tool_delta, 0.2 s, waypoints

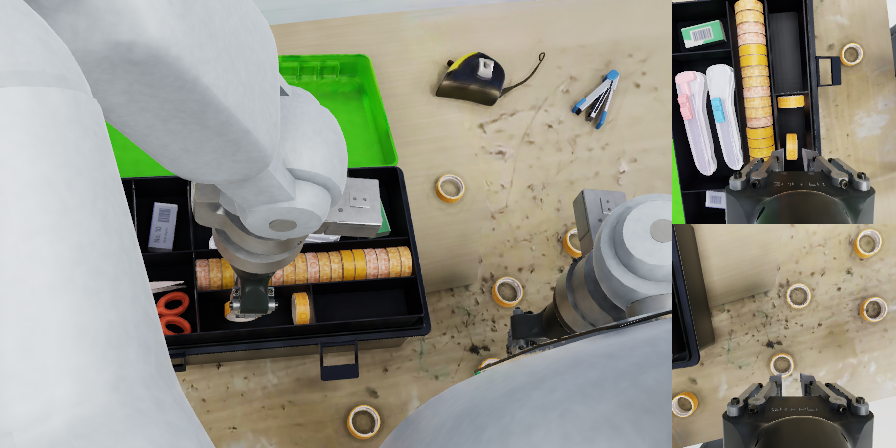R 338 867 258, 0 100 0, 100 0 -1, 21. L 38 818 291, -1 100 1, 6 1 -100, 23. Camera 932, 14 90 42, 99 -16 0

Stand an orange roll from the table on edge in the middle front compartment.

R500500500500500500501 L500500506500500499499
